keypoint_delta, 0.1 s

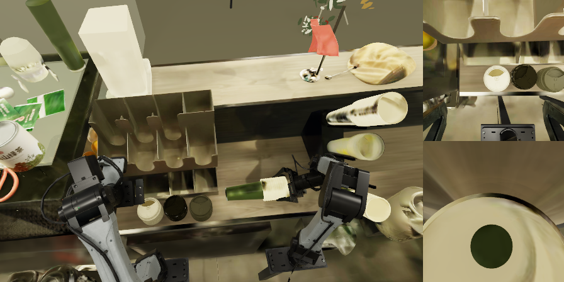R 254 909 386, -75 66 5, 8 17 -98, 92. L -275 637 266, -6 87 49, 99 2 10, 98. Camera 962, -2 82 57, 100 2 0

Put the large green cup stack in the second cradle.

R501479500502503480500500525 L500500500
